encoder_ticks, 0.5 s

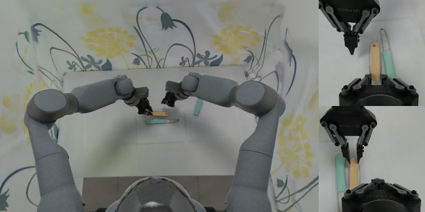R joints 30 74 -113 71 76 -8 -26, 573 -37 51, 15 42 -90, 99 -11 11, 0. L joints -20 -65 96 -71 -57 15 38, 524 17 36, -1 -43 -90, -100 6 -2, 19. Camera 18 3 1237, 41 -2 -91, -1 -100 2
2386,2893,766,2855,2912,1952,1757,0,1824,1308,3140,1244,1404,2221,2485,19

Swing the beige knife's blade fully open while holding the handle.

2345,2898,785,2800,2842,1994,1711,0,1851,1274,3132,1330,1393,2207,2503,0
